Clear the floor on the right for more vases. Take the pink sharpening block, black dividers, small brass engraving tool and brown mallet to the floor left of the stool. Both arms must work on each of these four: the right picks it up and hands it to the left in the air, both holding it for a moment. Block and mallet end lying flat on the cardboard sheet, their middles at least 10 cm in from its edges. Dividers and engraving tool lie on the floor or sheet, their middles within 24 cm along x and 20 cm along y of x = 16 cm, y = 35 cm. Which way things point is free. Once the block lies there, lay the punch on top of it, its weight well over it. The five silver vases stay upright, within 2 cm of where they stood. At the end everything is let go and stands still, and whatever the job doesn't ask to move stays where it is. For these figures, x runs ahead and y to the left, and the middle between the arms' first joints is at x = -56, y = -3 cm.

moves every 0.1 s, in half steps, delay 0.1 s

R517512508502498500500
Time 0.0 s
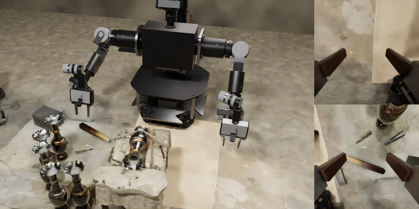C535 R378804656495597477404501528074e371798723 L600801580500600504403499525075e619787631

R535524516504496499500
R561542528508492498500
R582556539512488497500
R594562546514486499500
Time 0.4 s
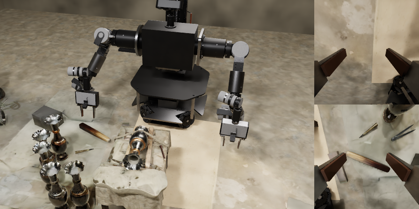C535 R389811661497598481403501523074e376801726 L600801580500600504403499525075e619787631

R599566547512486499500
R599564549512486497500
R598564552512488499500e539520542
R598562554510488499500e538516544
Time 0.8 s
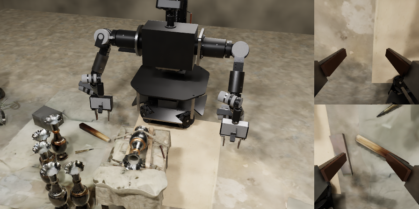C535 R410825671499600490401501513074e387807735 L600801580500600504403499525075e619787631

R597560556510486499500
R592558555510488499500
R590554554508488500500
R566540539506490500500
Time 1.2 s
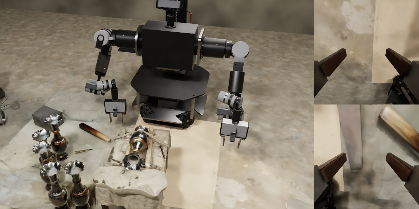C535 R431838682500600497400500504074e396810744 L600801580500600504403499525075e619787631

R544526528504494499500
R522512515
R505502505
R500500500
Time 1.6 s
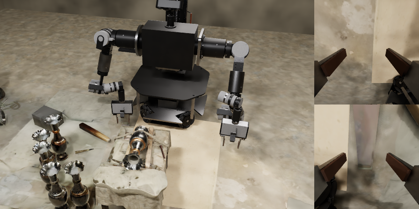C535 R439843687500600499400500500074e401811749 L600801580500600504403499525075e619787631

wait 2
R501520496500502502500
R502540491500504502500
R503554495
R501560498502502500500
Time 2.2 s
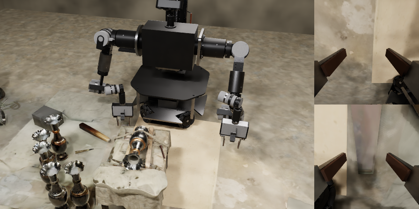C535 R439849686500600499400500501074e401811750 L600801580500600504403499525075e619787631

R500550500
R500540502
R500530500
R499522502
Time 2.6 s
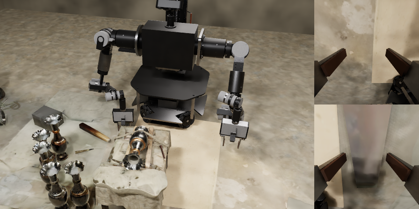C535 R440860685500600500400500502075e400811755 L600801580500600504403499525075e619787631

R499512502500500500460
R499504502500500500460
R500502500500500500460
R500500500500500500460
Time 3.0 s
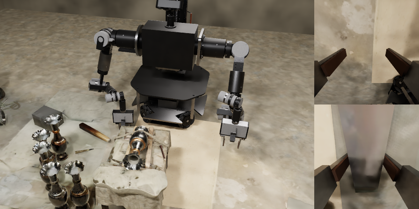C535 R440861685500600500400500503055e400811755 L600801580500600504403499525075e619787631

R500500500500500500460
hold
R500476492500492500490 L485504508498506500500
R500452484500486500490 L472508513498512500500
R509456454500466500490 L447514526496522501500
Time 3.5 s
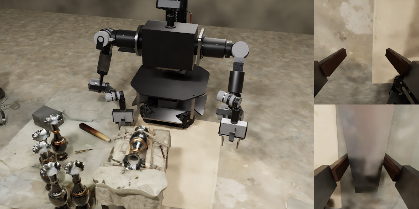C535 R439858685500600500400500498055e399811751 L597802581500600503404499528075e618788633

R515464430500446500490 L425520537493530504500
R532466422500440500490 L405526549491538506500
R549466424500438500490 L390530556491544506500
R562464427498438500490 L389530559491544506500
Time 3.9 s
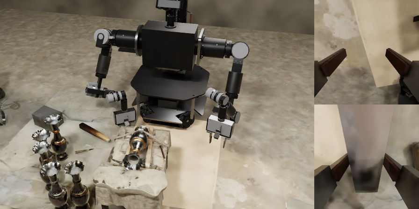C535 R445850671500600501409500458055e399809731 L579807590497600497415499552075e613793639

R571464429498438499490 L389528559491544506500
R575464430498438499490 L390528561492546510500
R575464430498440500490 L392528562491546513500
R575464436500442500490 L393526566491546513500
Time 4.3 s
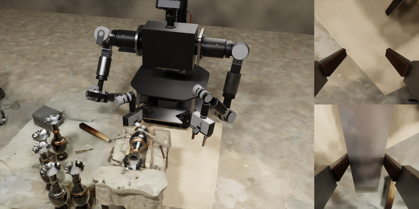C535 R461842656500600500439500420055e405802708 L554813603488599493438498579075e609797647

R571464439500444500490 L395524568491546515500
R552474452498458500490 L396524570491548521500
R535482468498472499490 L397522573492550525500
R517490485500486500490 L397520573493552529500
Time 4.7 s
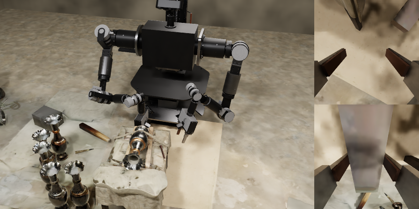C535 R474836645500600500472500404055e412794692 L529818618470595493472498596075e608801653

R503498495 L394520572495554530500
L407518565499550529500
L417514556501546529500e495508522
L445512536502530518500e488506517
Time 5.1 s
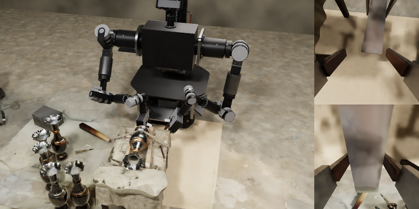C535 R475836643500600500476500403055e414792690 L507821633448585507513500599075e610803657

L467506523502516510500
L484502510501508506500
hold
hold
